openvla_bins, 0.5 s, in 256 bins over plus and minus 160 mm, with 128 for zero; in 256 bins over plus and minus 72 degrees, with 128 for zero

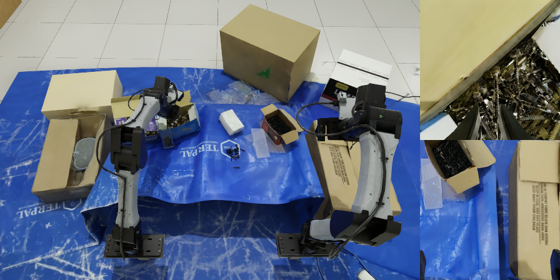R 394 -25 827, 1 7 100, 100 2 -1, 98. L -164 -115 1164, 20 15 97, 89 38 -24, 16. Camera 988, -1 -54 -84

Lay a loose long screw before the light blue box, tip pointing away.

128 128 128 128 128 128 255 128 127 128 128 128 128 44
